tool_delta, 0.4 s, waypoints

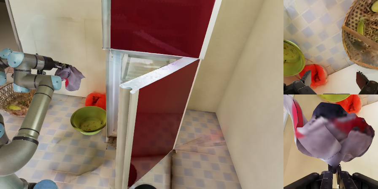R -405 623 1080, 49 45 74, -84 4 54, 9. L -703 885 1248, 26 90 35, -80 -1 60, 87. Camera 1297, 6 59 80, 99 -11 0

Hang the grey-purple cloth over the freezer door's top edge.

R422352336521491513491
